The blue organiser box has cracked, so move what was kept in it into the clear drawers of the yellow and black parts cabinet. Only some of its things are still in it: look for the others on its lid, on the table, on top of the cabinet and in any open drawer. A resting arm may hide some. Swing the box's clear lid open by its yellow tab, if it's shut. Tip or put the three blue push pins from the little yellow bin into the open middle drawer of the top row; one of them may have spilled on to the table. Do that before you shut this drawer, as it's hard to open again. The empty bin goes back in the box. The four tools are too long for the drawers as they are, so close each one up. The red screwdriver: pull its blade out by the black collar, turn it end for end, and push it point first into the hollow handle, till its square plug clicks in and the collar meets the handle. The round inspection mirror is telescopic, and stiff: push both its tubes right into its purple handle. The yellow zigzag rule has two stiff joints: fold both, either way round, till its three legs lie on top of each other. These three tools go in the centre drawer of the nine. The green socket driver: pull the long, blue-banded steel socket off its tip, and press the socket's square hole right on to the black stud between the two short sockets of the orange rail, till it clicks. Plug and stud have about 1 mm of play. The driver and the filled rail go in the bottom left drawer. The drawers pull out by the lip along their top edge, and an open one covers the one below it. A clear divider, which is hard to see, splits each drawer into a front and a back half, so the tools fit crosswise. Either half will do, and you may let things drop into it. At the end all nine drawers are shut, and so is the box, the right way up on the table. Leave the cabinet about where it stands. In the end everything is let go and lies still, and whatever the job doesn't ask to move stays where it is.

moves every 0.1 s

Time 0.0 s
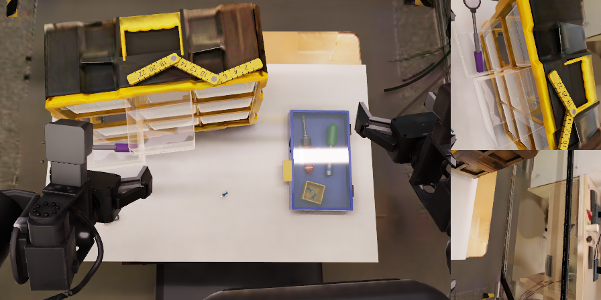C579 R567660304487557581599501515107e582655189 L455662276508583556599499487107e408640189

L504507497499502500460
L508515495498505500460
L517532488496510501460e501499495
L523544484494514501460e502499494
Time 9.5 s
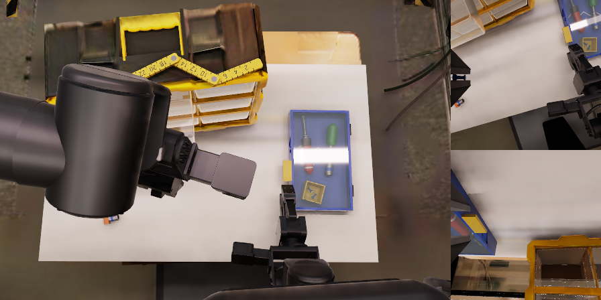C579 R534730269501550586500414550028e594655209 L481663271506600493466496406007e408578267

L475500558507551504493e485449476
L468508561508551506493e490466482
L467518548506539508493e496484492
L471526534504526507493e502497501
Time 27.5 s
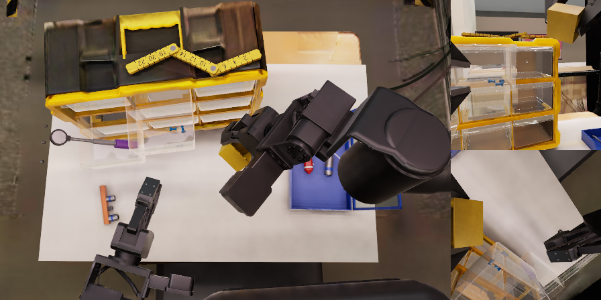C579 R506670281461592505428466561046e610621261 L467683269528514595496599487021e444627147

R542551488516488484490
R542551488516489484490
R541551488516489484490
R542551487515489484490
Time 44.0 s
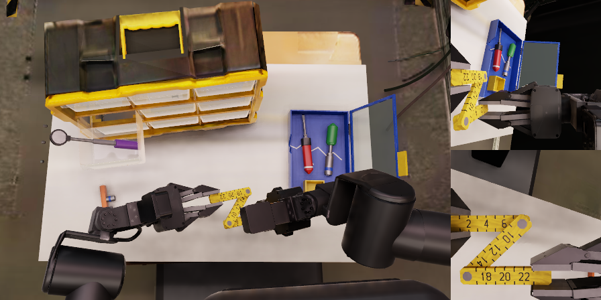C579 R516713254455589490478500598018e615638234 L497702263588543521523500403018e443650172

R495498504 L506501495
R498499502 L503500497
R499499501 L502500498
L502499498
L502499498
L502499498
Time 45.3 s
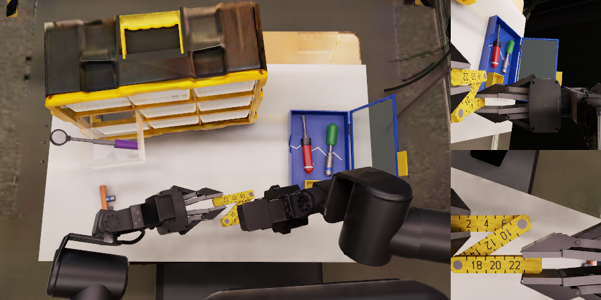C579 R515712255455588490478500598018e614639235 L498702262588542520522500403023e444649171

L500500501500500500509
hold
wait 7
R504507499501499497490 L492497498
R508515497502498493490 L485493497
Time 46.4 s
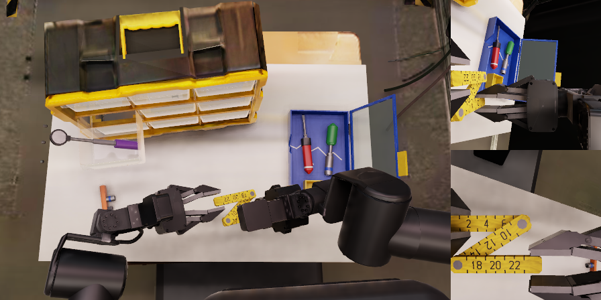C579 R516714255457590491478499597018e613639236 L496701262588542521523500403027e443649171

R515530492504495486490 L471488494497499500500
R521542490505493480490 L462483492495497499500
R523547487505492478490 L461485496485491497500e479486488
R522547489505492479490 L465487499475486495500e480487490
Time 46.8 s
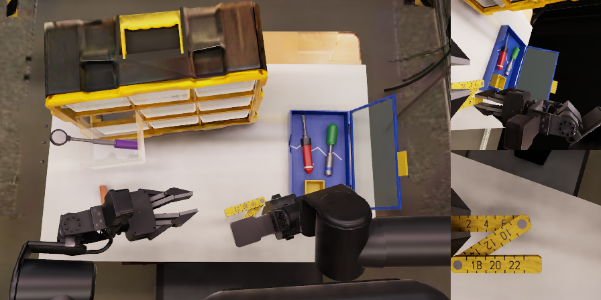C579 R525731252484599496469499595018e605643240 L482695260588541522532482407027e438645167

R516539491503495486490 L467487500471484495500
R510532495502497492490 L468487501471483495500
R505523498501499496490 L468486502471483494500e484496503
R500517497 L469485503472483494500e480498508
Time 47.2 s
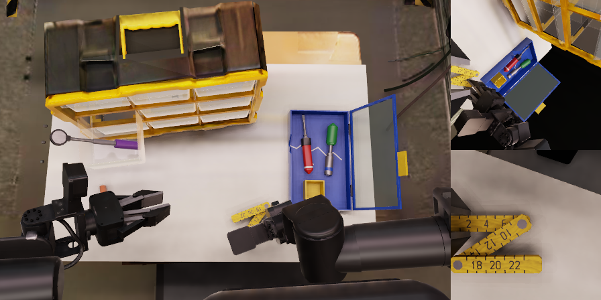C579 R529742251495600499465500594018e599646241 L470690260587543526548442435028e433644167

R499510498 L467487504472484496500
R500506499 L468486505472483495500
R499503499 L466485507472482494500
L466485508472482494500e466498527
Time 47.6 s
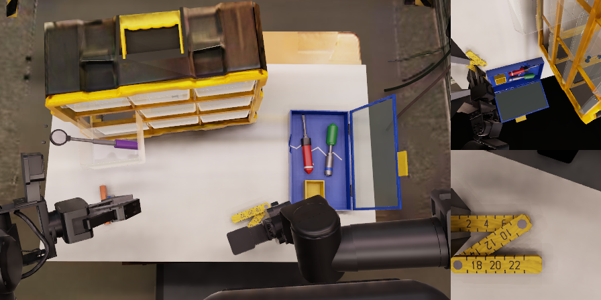C579 R529745251495600498466500594018e598647241 L458686261584546527552418477028e428646174

L467486508472482495500e438475522
L460485503465481494500e425458519
L452479502458477492500e410433515
L442472503451472490500e402410516
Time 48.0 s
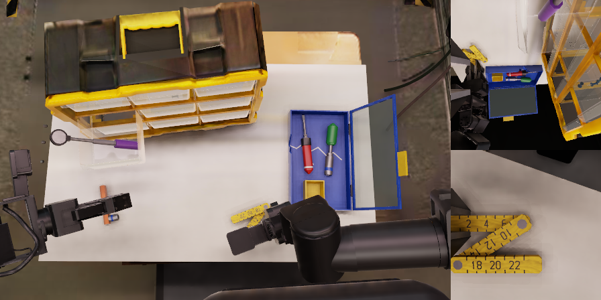C579 R528745250495600498466500594018e598647241 L454685261584546528549413498028e414639177

L431469506443467490500e403396522
L424469510435462490500e410389529
L418472514431461490500e420389537
L415477516429461490500e431392545
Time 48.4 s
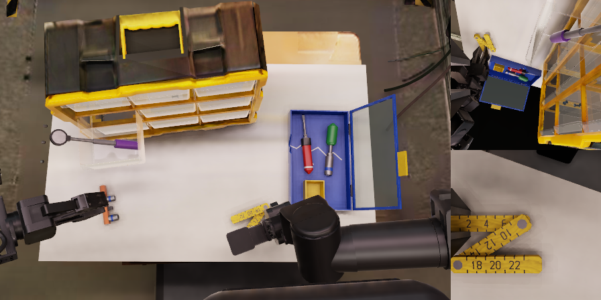C579 R528745250495600498466500594018e597647241 L444677260584547529537413533028e397620179

L417484520434467492500e443404556
L423490523441473493500e448397584
L434497527455483496500e461414598
L451505533468492497500e476448601
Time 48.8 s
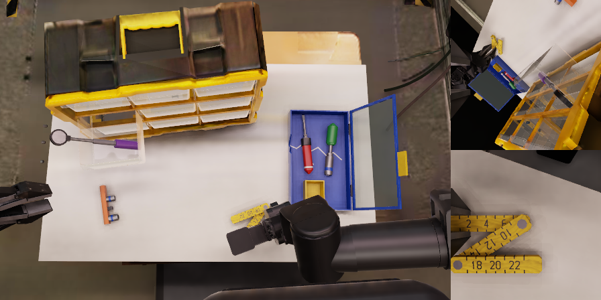C579 R528745250495600498466500594018e597647241 L422672263580555525522434572028e384597193

L470512541484503497500e489485602
L482516544496511497500e500513597
L489518538511518501500e511523576
L486516529520521504500
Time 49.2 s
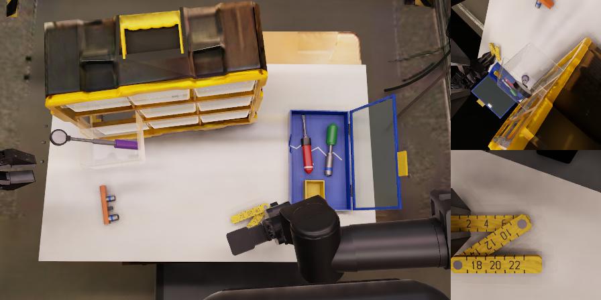C579 R528745250495600498466500594018e597647241 L414676276583554512533434567028e383596223

L489512534525524503500e514514544
L490511538529528503500e515512540
L490510537528527503500e514510534
L492508535526527502500e513509529
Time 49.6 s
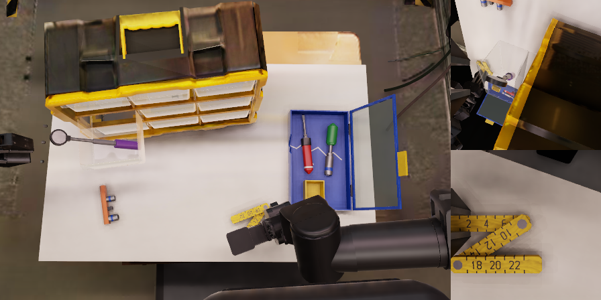C579 R528745250495600498466500594018e597647241 L410681285582556506550422537028e386599234

L497504527519521501500e510506521
L500502517512513500500
L499501506504505500500
hold
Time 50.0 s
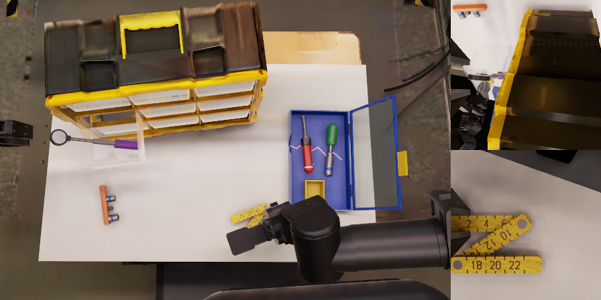C579 R528745250495600498466500594018e597647241 L409682291583556502555418517028e388601239

hold
hold
hold
R500500500500500500514
R500500500500500500511
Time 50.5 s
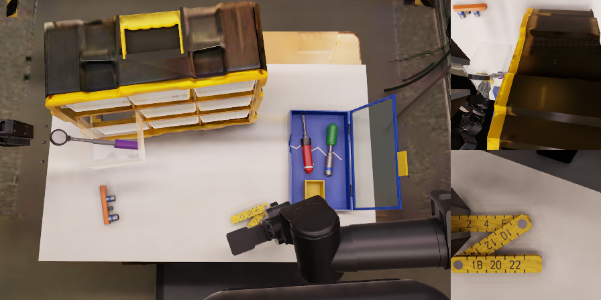C579 R528745250495600498466500594022e597647241 L409682291583556501555418517028e389601239

R500500500500500500509
hold
hold
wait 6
R500493500
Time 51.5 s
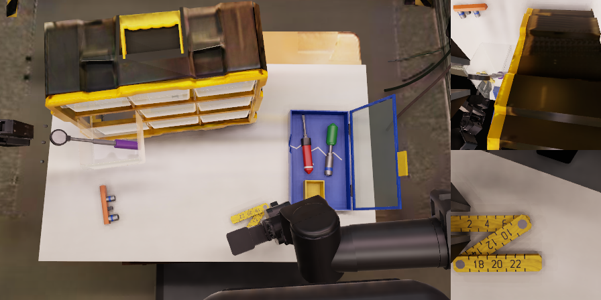C579 R528744250495600498466500594027e598647241 L409682291583556501555418517028e389601239

R500486500
R501474504502500502500
R502465507504501503500
R499466518512506510500
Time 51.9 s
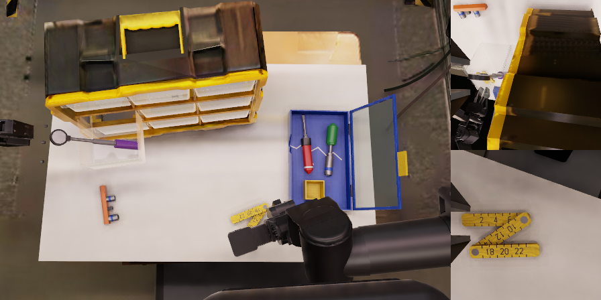C579 R527733253490599505468492594027e603644240 L409682291583556501555418517028e389601239

R495471527519510517500
R498475527521513520500
R497475528521513521500
R499477528521513521500
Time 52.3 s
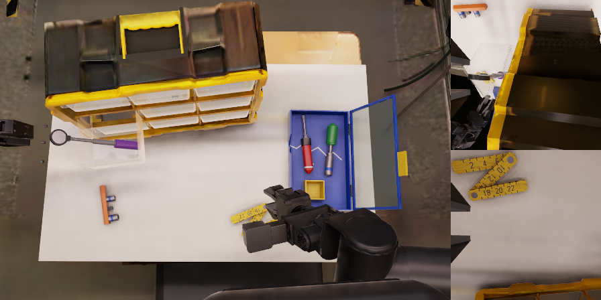C579 R524722267464585539491456589027e614642226 L409682291583556501555418517028e389601239

R500477529522513521500
R500479528521513520500
R501480529521513520500
R500479530521513520500
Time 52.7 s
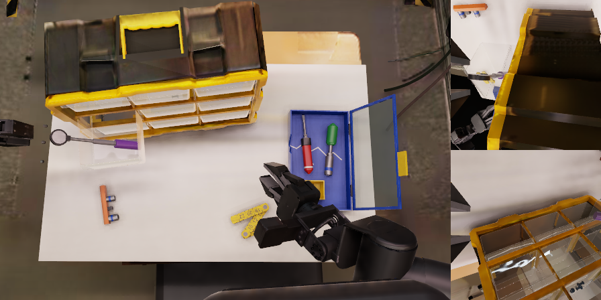C579 R521710280451553570525432569027e617641215 L409682291583556501555418517028e389601239

R500480530521513519500
R490481527521509515500
R484484524520507510500
R472486520518503501500
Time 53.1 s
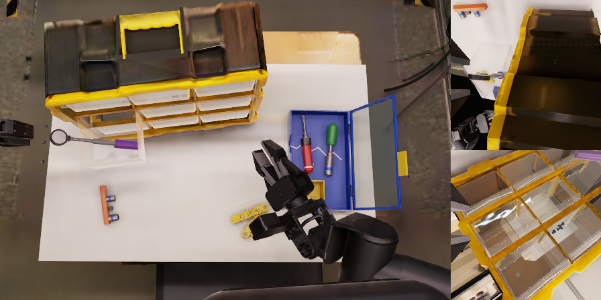C579 R517702291454520587546422542027e609647213 L409682291583556501555418517028e389601239

R463488517517500494500
R451490512515496486500
R444494508513493479500
R440493505512493477500e456515519
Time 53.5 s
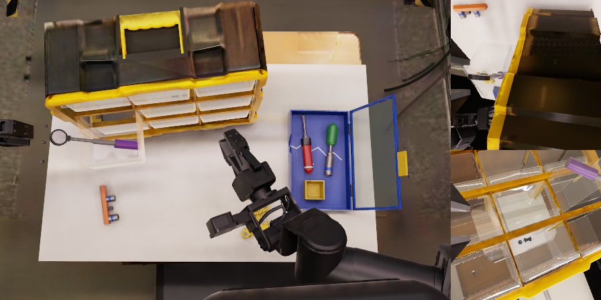C579 R497699295452511587524406525027e594654219 L409682291583556501555418517028e389601239

R442494505512493476500e454511520
R451496503509494480500
R461496503508495484500
R475497502505497489500
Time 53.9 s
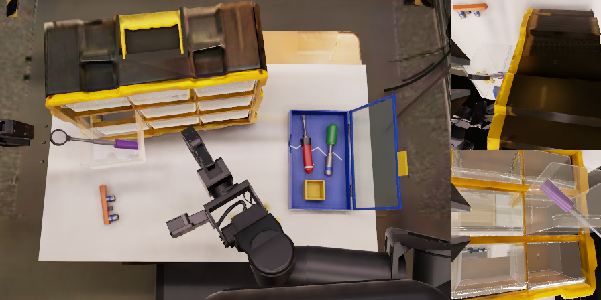C579 R479697296449514585497401514027e579657226 L409682291583556501555418517028e389601239

R484498501503498494500
R493500501502499497500
R498500501
hold
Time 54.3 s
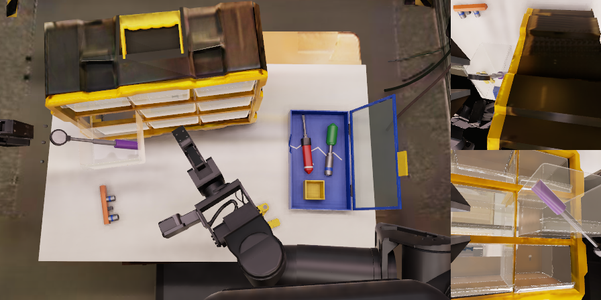C579 R476697296448514585493401512027e576657228 L409682291583556501555418517028e389601239

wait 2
R500500505
R499499509
R498499518
R497498524
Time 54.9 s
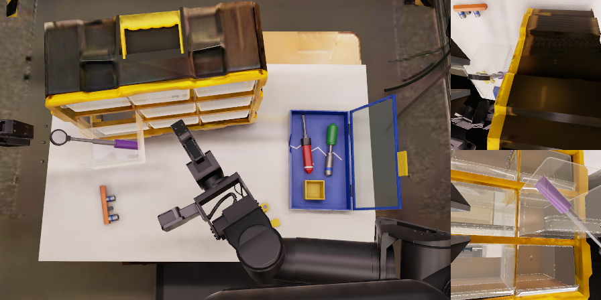C579 R475697300448514584492401512027e575657230 L409682291583556501555418517028e389601239

R498497523
R498498518
R498500511
R500499508
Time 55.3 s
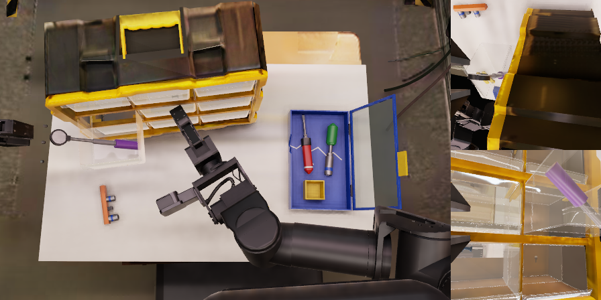C579 R475697307448514585492401511027e574656233 L409682291583556501555418517028e389601239

R500499503
hold
hold
hold
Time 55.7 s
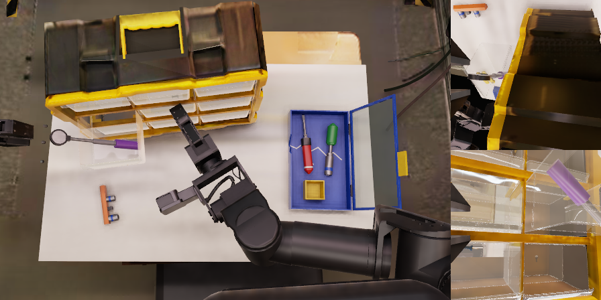C579 R475697307448514585492401511027e574656234 L409682291583556501555418517028e389601239

R500500500500500500472
R500500500500500500472
R500500500500500500483
R500500500500500500488
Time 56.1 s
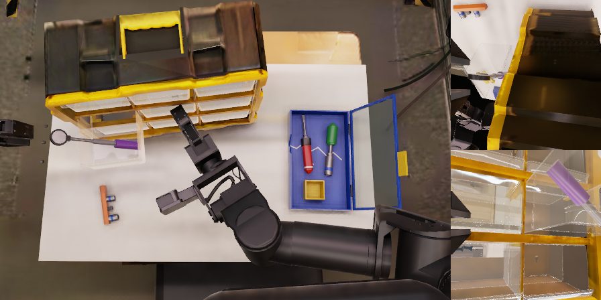C579 R475697307448514585492401511012e574656233 L409682291583556501555418517028e389601239

R500500500500500500488
R500500500500500500488
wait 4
R500500494
R501500487
R503500473
R504500462
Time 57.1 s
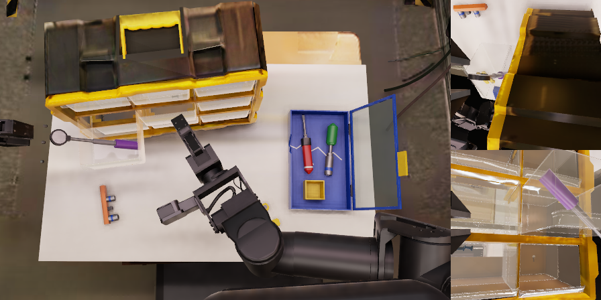C579 R475697300449514585492401512012e575657230 L409682291583556501555418517028e389601239

R504500458
R504500459
R504500465
R504500470
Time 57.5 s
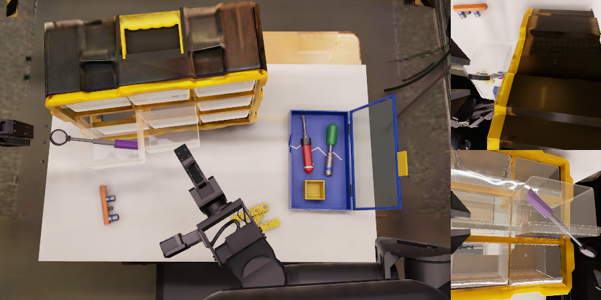C579 R477697286449514585492401512012e578658223 L409682291583556501555418517028e389601239

R503500480
R502500487
R501500495
R501500498
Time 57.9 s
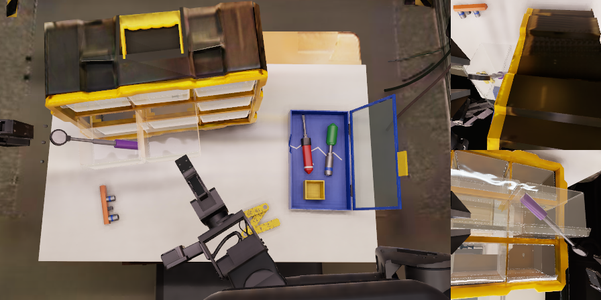C579 R478697281448514585492401512012e579658221 L409682291583556501555418517028e389601239

hold
hold
R501500499500500500517
R501500499500500500517
R501500500500500500514
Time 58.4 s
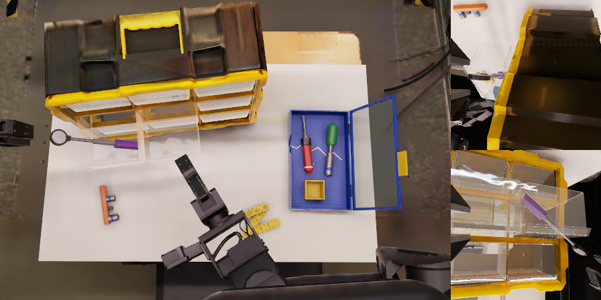C579 R478697281448514585492401512025e579658221 L409682291583556501555418517028e389601239

R500500500500500500505
hold
hold
hold
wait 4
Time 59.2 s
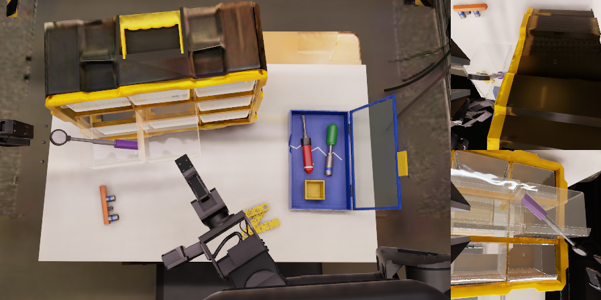C579 R478697281448514585492401512028e579658220 L409682291583556501555418517028e389601239

R500500494500500500540
R501500489500500500540
R510501479500498501540
R521501473500496502521
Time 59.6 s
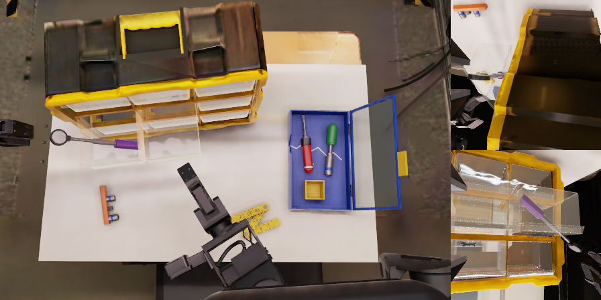C579 R481696276447512584494401511073e584657218 L409682291583556501555418517028e389601239

R540503474499492504510
R552501478499489506500
R563501483500489506500
R561499484500489506500
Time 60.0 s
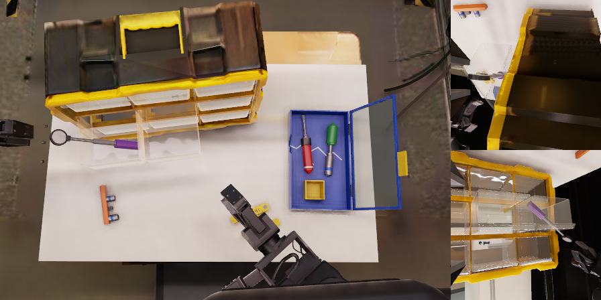C579 R501696266433507574501401511079e607648217 L409682291583556501555418517028e389601239

R561500485500489506500
R560500485501489506500
R553504487498491502500
R546508488494493499500
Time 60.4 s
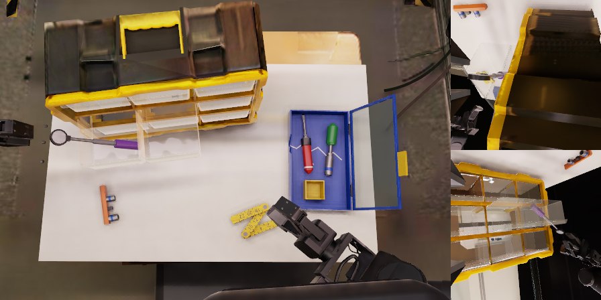C579 R523697260423504564506401514079e625634217 L409682291583556501555418517028e389601239

R531511489489496495500
R520515492486499490500
R504518494481502486500
R496522496478505482500
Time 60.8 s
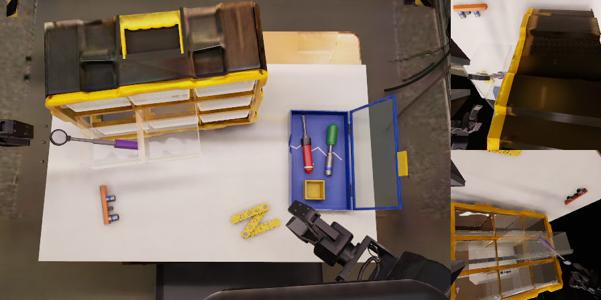C579 R530706257427534560488408538079e630627217 L409682291583556501555418517028e389601239

R488521496477507481500
R486521496476507480500
R482520495475507481500
R483520498476507481500e470533509
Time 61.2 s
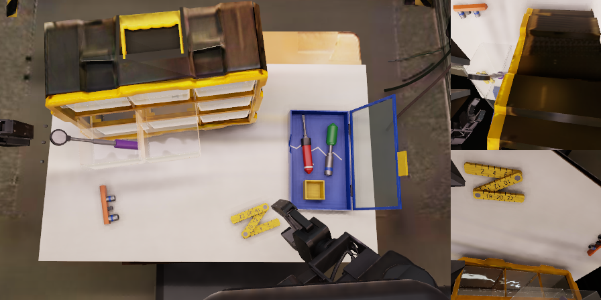C579 R526717254451574546467435569079e624634220 L409682291583556501555418517028e389601239

R482521498476507480500e460537515
R483521499476508480500
R482520500478507481500
R483520501479506481500
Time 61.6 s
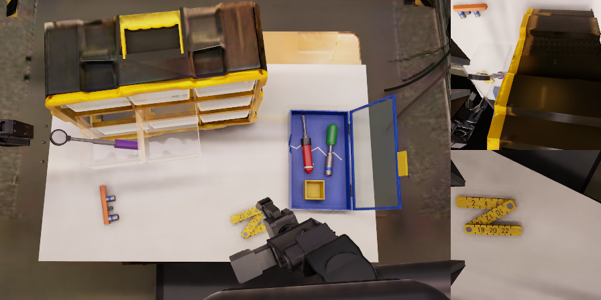C579 R522727251482597518462476589079e605647228 L409682291583556501555418517028e389601239

R486517502483505484500
R489513504487504488500
R494510503491502491500
R496506504495501495500
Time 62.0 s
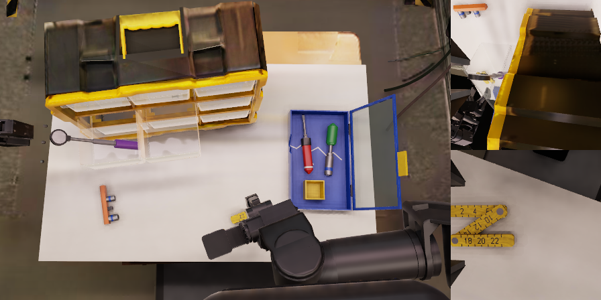C579 R518732251498600501464498593079e590651238 L409682291583556501555418517028e389601239

R498503502498501498500e493503499
Re497502496
hold
hold
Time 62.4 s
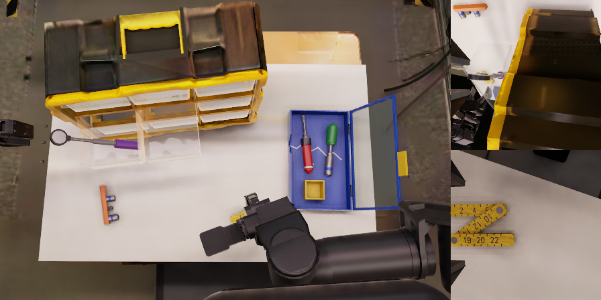C579 R518733252500600501465499594079e588652237 L409682291583556501555418517028e389601239

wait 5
R500505500
R499510500499499500500
R499518500
R499525501
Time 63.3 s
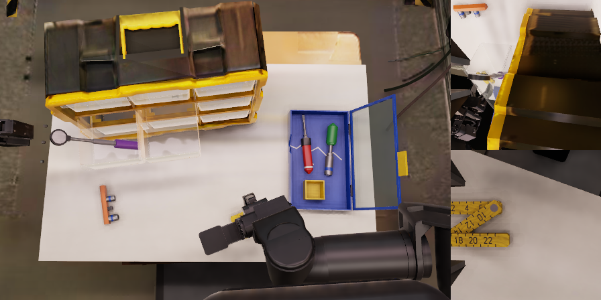C579 R517738252499600500464500593079e587653236 L409682291583556501555418517028e389601239

R501524499
R502520499
R501513500
R500508500
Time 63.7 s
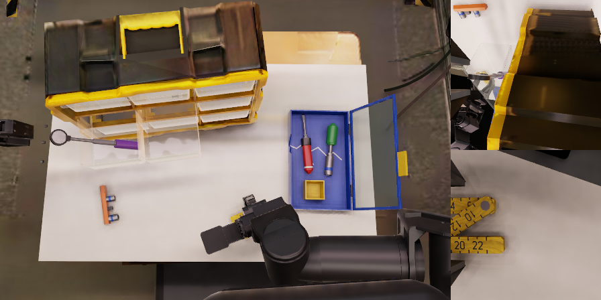C579 R517745252500600499464500593079e586654233 L409682291583556501555418517028e389601239

R499503501
hold
hold
hold
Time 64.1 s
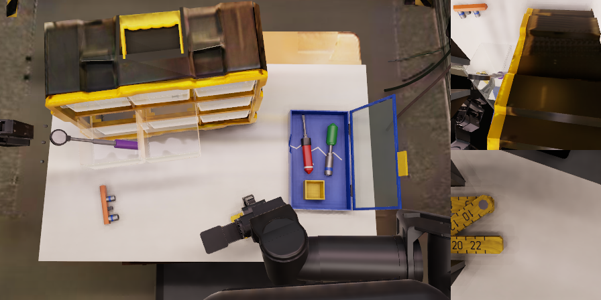C579 R517746252500600499464501593079e585654233 L409682291583556501555418517028e389601239

R500499501501499500460
R500497501501499500460
R500497500500500500460
R502498501500500499460
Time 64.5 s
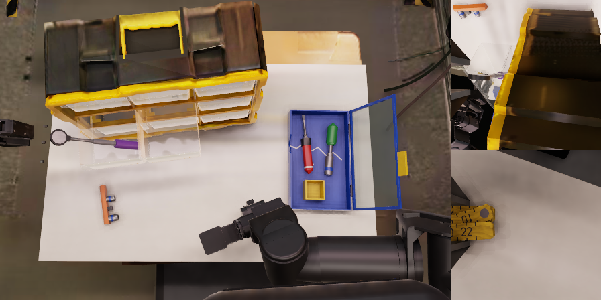C579 R517745252500600500464500593033e585654233 L409682291583556501555418517028e389601239

R503499501500500499461
R501499501500500500473
R501499501500500500483
R501500501500500500483
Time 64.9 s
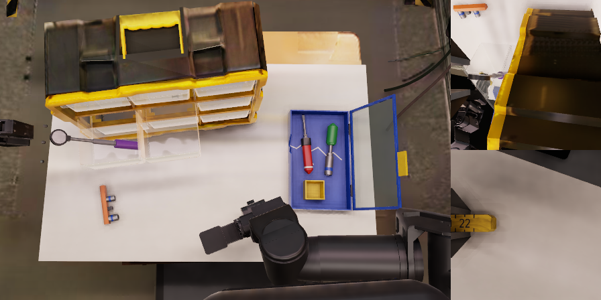C579 R517744252500600499464500593018e586654234 L409682291583556501555418517028e389601239

R501500500500500500483
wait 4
R500492500
R500485500
R498469502
R496458503501500501490
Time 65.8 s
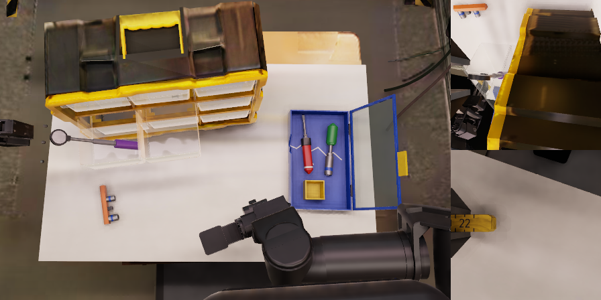C579 R517736252500600499464501593018e587652237 L409682291583556501555418517028e389601239

R482450513504502506490
R472448519505503510490
R466446522505503512490
R465445522505504513490e491499507
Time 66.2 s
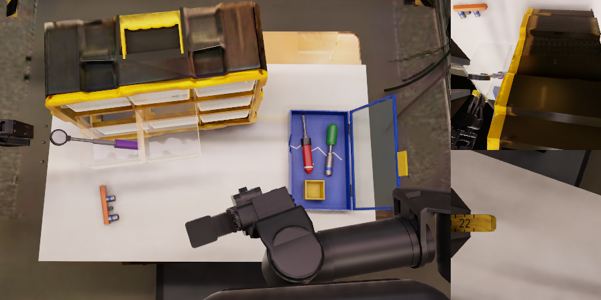C579 R507715259487599506469491595018e586650243 L409682291583556501555418517028e389601239

R465445523505504512490e488501506
R465447520504504512490
R464446522505504513490
R465444523505504512490
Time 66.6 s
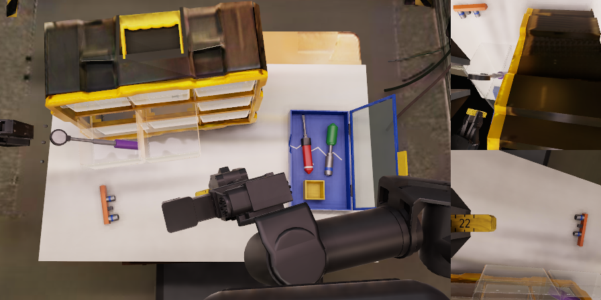C579 R493693267471595512478481596018e580649246 L409682291583556501555418517028e389601239

R465452525505504511490
R464459528505503511490e474504498
R467483533502503508490e475512483
R468504536499503506490
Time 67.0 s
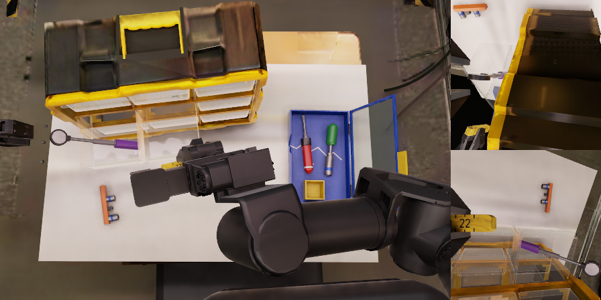C579 R479681279460590518484473595018e570650247 L409682291583556501555418517028e389601239

R474514534499503504490
R478516530499503503490
R486513520
R491508513
